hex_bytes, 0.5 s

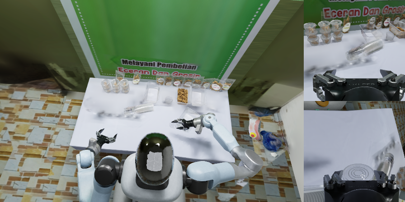R 206 1339 494, -73 67 15, -58 -72 38, 76. L -273 1249 414, 32 57 75, 93 -4 -36, 104. Camera 1477, 2 88 47, 100 -2 0

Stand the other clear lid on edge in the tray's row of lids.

66685E6D7A0F8463E4551800800800800800800000
